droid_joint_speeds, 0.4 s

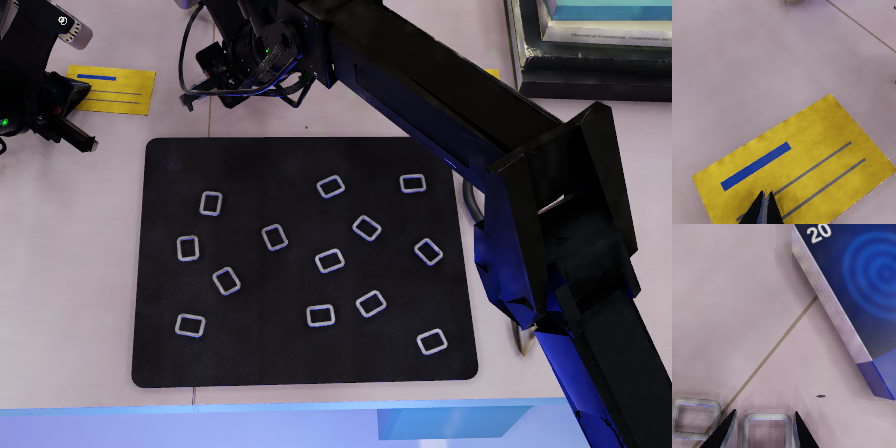R joints 31 150 131 -35 -2 -6, 540 39 14, 45 35 -82, 61 -79 -1, 25. L joints -4 122 71 9 26 26, 515 193 12, 60 -49 -63, -64 -77 -1, 0. Camera 4 -7 703, 46 -7 -89, -4 -100 5

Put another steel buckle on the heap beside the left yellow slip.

[0.00, 0.00, -0.02, 0.01, 0.00, -0.01, 0.56, 0.00, 0.00, 0.01, -0.02, 0.00, 0.00, 1.00]
